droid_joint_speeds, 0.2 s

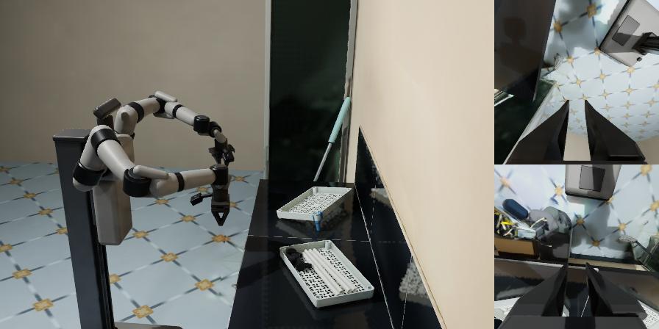R joints -62 39 -56 -93 -24 -56 -84, 472 -82 100, 0 0 -100, -12 99 0, 29. L joints -69 76 -60 -129 -4 70 -80, 424 295 173, 3 13 -99, -89 -44 -8, 25. Torso joints 577. Base. Camera 739 -1704 925, -10 93 -34, 99 10 0

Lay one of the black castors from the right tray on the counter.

[0.00, 0.00, 0.00, 0.00, 0.00, 0.00, 0.00, 0.68, 0.00, 0.00, 0.00, 0.00, 0.00, 0.00, 0.00, 0.72, 0.000, 0.045, -0.017, 0.00]
